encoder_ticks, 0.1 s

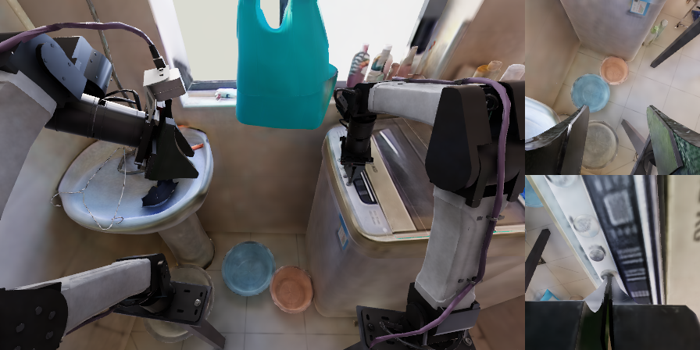R joints 16 116 94 -64 8 24, 359 -177 553, 11 -12 -99, -15 -98 10, 0. L joints 13 59 77 -89 54 65, 173 186 762, 36 -75 -56, -89 -46 3, 60. Camera -107 5 1034, 68 11 -73, 13 -99 -3
2232,3364,3117,1321,2141,2318,0,2196,2724,2927,1035,2664,2783,60

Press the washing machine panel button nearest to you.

2232,3363,3117,1308,2142,2319,0,2196,2724,2927,1035,2664,2783,60
